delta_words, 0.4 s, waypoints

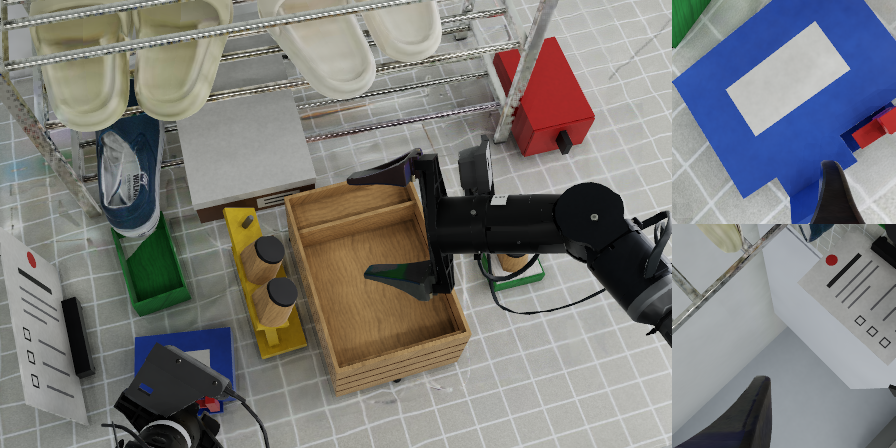R 36 692 337, -91 37 17, 18 73 -66, 99. L -180 902 189, -2 89 46, 85 26 -46, 33. Camera 997, 0 90 44, 100 0 0

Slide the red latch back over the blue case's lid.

R right 2 down 5 near 3 tipnear 2 ccw 1 open 1 L right 12 up 2 away 2 tipaway 1 ccw 19 tipright 9 close 1
